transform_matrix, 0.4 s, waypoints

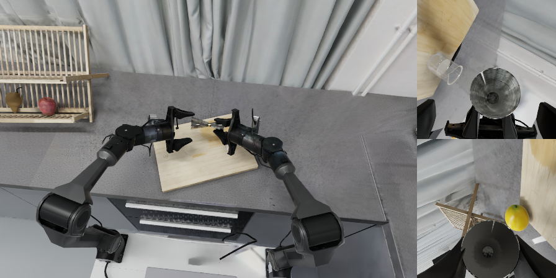R 378 -42 175, 57 75 -34, -50 -1 -86, 38. L 356 55 182, 51 -79 -35, 52 -5 85, 90. Camera -126 -37 883, 53 3 -85, 9 -100 2
right matrix: 0.654 -0.502 0.565 0.378 -0.660 -0.014 0.751 -0.042 -0.370 -0.865 -0.341 0.175; gripper: 0.038
left matrix: 0.689 0.517 0.507 0.356 0.614 -0.046 -0.788 0.055 -0.384 0.855 -0.349 0.182; gripper: 0.090

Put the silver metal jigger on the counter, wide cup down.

right matrix: 0.694 -0.466 0.550 0.378 -0.695 -0.232 0.680 -0.110 -0.189 -0.854 -0.485 0.178; gripper: 0.032
left matrix: 0.760 0.438 0.480 0.334 0.595 -0.170 -0.786 0.091 -0.263 0.883 -0.390 0.198; gripper: 0.100
